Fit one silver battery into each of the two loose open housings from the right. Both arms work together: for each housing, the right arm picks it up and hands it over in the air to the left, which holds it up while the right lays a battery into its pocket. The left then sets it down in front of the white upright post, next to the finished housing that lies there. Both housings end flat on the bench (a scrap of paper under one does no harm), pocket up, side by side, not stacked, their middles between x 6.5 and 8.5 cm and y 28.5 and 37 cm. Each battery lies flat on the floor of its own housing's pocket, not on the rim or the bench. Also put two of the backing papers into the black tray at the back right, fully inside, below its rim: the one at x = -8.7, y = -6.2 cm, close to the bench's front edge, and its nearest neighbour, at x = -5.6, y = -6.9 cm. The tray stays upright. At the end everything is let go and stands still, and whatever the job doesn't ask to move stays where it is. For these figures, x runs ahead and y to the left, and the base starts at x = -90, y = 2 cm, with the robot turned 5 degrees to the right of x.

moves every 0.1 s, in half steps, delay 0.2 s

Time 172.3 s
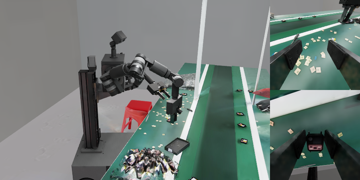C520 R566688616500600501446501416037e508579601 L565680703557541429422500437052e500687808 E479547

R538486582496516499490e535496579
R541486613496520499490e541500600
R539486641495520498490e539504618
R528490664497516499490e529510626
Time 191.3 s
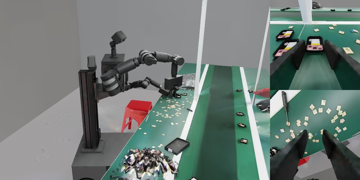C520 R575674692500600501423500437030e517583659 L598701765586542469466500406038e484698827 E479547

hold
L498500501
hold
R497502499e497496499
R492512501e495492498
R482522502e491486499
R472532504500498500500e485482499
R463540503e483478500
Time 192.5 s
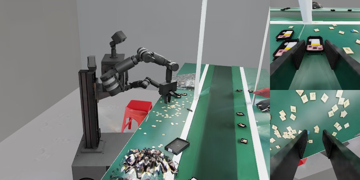C520 R563687692499600500424499435030e513578659 L598701765586542469466500406038e484698827 E479547

R430540489e477478502
R434534488e479480501
R438528486e481484500
R447522487e484486502
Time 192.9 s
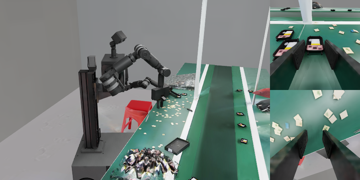C520 R550695690499600500425500434030e509574659 L598701765586542469466500406038e484698827 E479547

R458518490e490492502
R476510494e494496502
R493502498e498498501
hold
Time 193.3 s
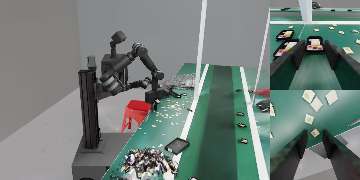C520 R538701688499600501425500434030e505571659 L598701765586542469466500406038e484698827 E479547

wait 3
R498500501501490502500e504500494
R496500499499466503500e514504484
R496500501499444503500e521506471
R498500501501430502500e526508465
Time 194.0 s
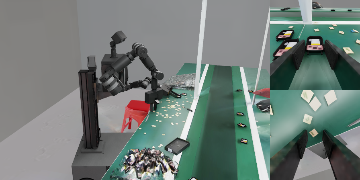C520 R537701687499600500430500429030e506571658 L598701765586542469466500406038e484698827 E479547

R506498498502428499500e525508463
R510496498501440497500e522508467
R508498499499464498500e515506477
R504500499500486500500e506504494
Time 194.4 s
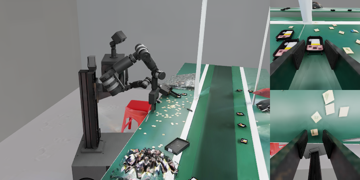C520 R538700687499600500473500404030e510572652 L598701765586542470466500406038e484698827 E479547

hold
hold
hold
hold
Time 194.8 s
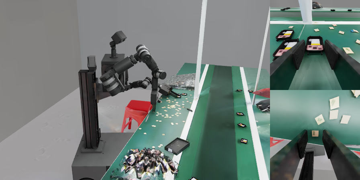C520 R538700687499600500485500401030e512573649 L598701765586542470466500406038e484698827 E479547

R500502500500502500494
R500506500500502500494
R500506500
R500506500
R500506500
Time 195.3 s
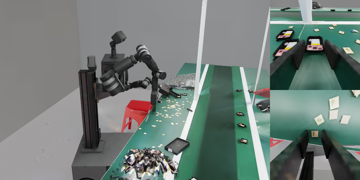C520 R538701687500600500484500401025e512573649 L598701765586542470466500406038e484698827 E479547

R500506500
R500506500
R500504500
R500502500
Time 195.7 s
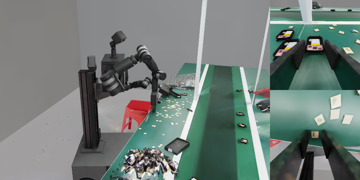C520 R538702687499600500484500401025e513574650 L598701765586542470466500406038e484698827 E479547

R500504500
R500504500
R500504500
R500504500
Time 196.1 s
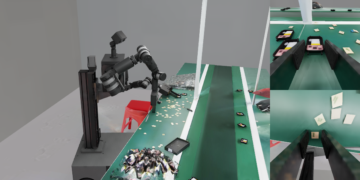C520 R538703687499600500484500401025e513574650 L598701765586542470466500406038e484698827 E479547

hold
R500504500
R500500500
R500500500
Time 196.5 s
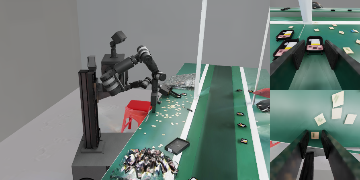C520 R538703687499600500484500401025e513575650 L598701765586542470466500406038e484698827 E479547

R500500500
R500496500
R500496500
R498498501
R500500500500500500482 L500498500500500500514
R500500500500500500482
R500500500500500500494 L500500500500500500496
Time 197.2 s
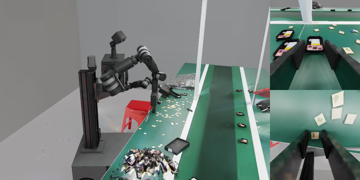C520 R538703687499600500484500401025e513575650 L598701765586542470466500406038e484698827 E479547

R500500500500500500494 L500500500500500500491
R500500500500500500494
hold
hold
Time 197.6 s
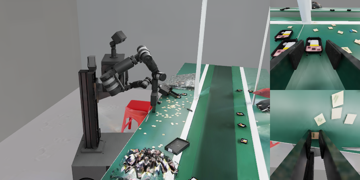C520 R538703687499600500484500401014e513575650 L597701764585542469466500406043e485698827 E479547

hold
R500488500 L498488501
R500476500 L496476501
R505466483499516496490 L487466505
R508458469498532494490 L479458508
R513456453499536492490 L474456510
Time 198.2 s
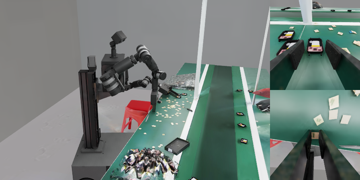C520 R538700686500600500482500402014e511573649 L596698765585542470467499406042e485697827 E479547

R515458441499534492490 L470460511
R509476465499518496490 L483478506
R502494493 L498494501
hold
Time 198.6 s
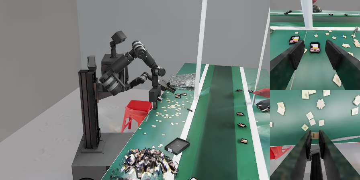C520 R541692677505600498459500409014e504566645 L591689767585542469467499406042e486697827 E479547

hold
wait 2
R514496491502502499490e504500492
R550488463503506497490e509502467
R592478420506512494490e517508436
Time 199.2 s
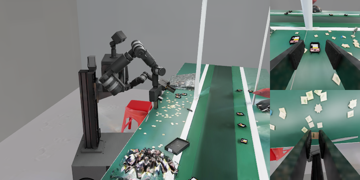C520 R542691676505600499458501409014e504565643 L591689767585542469467499406042e486697827 E479547

R618476368505516492490e518514408
R624478315505522490490e516524386
R603488273503524490490e508532376
R567504238499524496490e499540373
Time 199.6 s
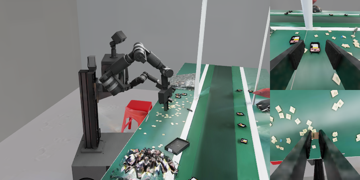C520 R563686654511599502451507413014e506568629 L591689767585542470467499406042e486697827 E479547

R525518229496522499490e491548380
R487530241496522501490e479548389
R458534277495520504490e476546409
R448528334496514506490e476536434
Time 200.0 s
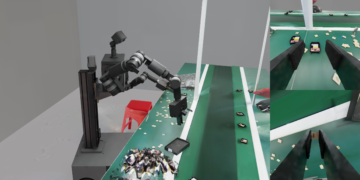C520 R575688599514599498438507422014e506576603 L591689767585542470467499406042e486697827 E479547

R462518401498508505490e484522461
R484508463e495508485
R498500494
hold
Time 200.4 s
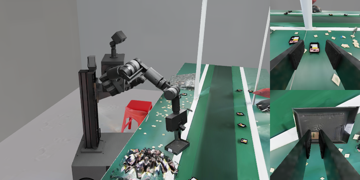C520 R566693567510599493431502428014e501583590 L591689766585542469466499406042e486697827 E479547

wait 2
R500512500
R500524500
R500528500
R500524500
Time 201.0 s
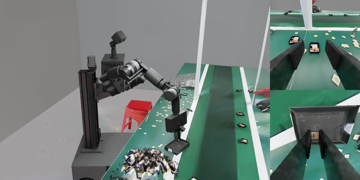C520 R565694567509599493431502428014e502583590 L591689766585542469466499406042e486697827 E479547

R498522501
R500514500
R500508500
R500504500500500500514
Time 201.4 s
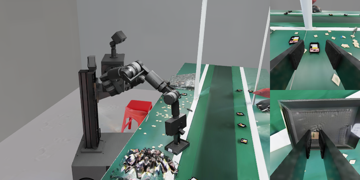C520 R565700567509599494431502428014e503586589 L591689767585542469466499406042e486697827 E479547

R499500498500500500510
hold
hold
hold
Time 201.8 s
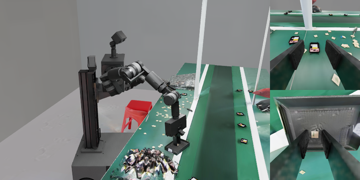C520 R565701567509599494431502428025e504586589 L591689767585542469466499406042e486697827 E479547

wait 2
R500480500
R500460500
R500446500500500500506
R500438500500500500506
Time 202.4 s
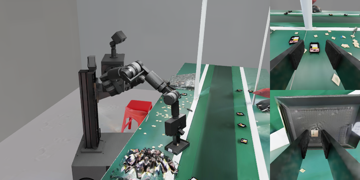C520 R565699568509599494431502428024e503585590 L591689767585542469466499406042e486697827 E479547

R502462499
R502490499
hold
hold
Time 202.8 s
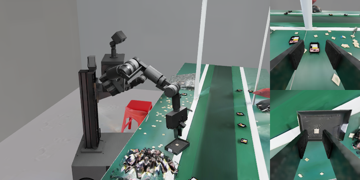C520 R566689568510599494431503428029e500581591 L591689767585542469466499406042e486697827 E479547

hold
R507498512501500497500e499496504
R524492547503502497500e509488520
R542482591504506494500e522480543
R554478636506508493500e528472564
R551480673509508495500e534470586
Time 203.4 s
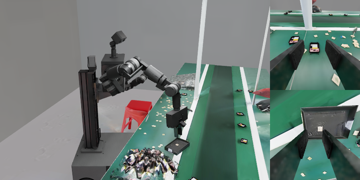C520 R567689571510599495430503429029e501581592 L591689766585542469466499406042e486697827 E479547

R538486701509510497500e532470603
R515496720509512501500e528472617
R488506724510514503500e518478625
R460520715509518507500e508482631
